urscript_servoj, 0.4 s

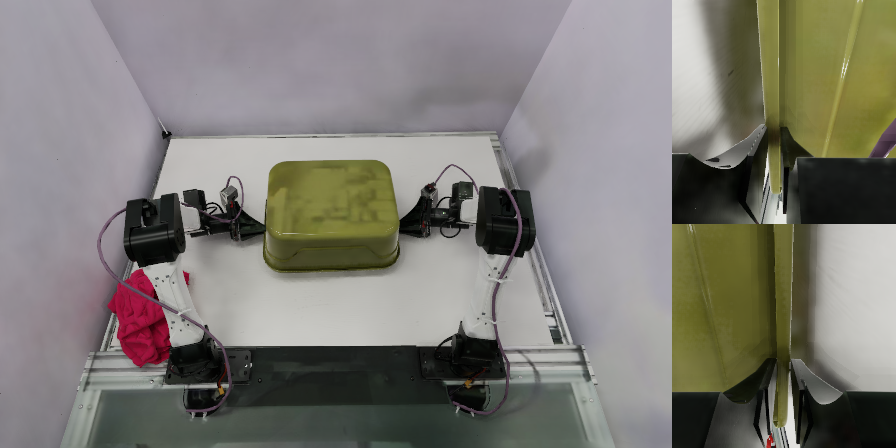R joints -7 129 66 -7 -76 19, 377 -189 25, 22 95 -22, -2 -22 -97, 11. L joints 10 127 64 -5 81 -22, 370 205 44, 25 -96 -16, 4 -15 99, 11. Camera -160 -10 949, 51 0 -86, -2 -100 -1
servoj([-0.1213, 2.2580, 1.1590, -0.1208, -1.3184, 0.3367]) # right
rq_move(226) # right
servoj([0.1687, 2.2238, 1.1086, -0.0816, 1.4093, -0.3872]) # left
rq_move(226) # left

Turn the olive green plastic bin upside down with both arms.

servoj([-0.1010, 2.2626, 1.2001, -0.2110, -1.2927, 0.2233]) # right
rq_move(255) # right
servoj([0.1321, 2.2589, 1.1615, -0.1564, 1.3197, -0.2507]) # left
rq_move(255) # left
